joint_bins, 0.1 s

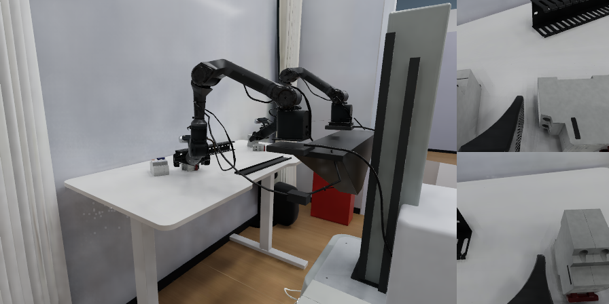R joints 0 148 -58 10 -56 0, 478 -337 57, 84 -15 -52, -18 -98 -1, 67. L joints 14 155 -66 50 -62 -2, 460 255 34, 72 -53 -45, -60 -80 -2, 98. Camera -316 1052 314, 57 -79 -21, -81 -58 0

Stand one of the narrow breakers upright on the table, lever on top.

128 129 126 128 129 128 171 127 130 126 127 128 128 255
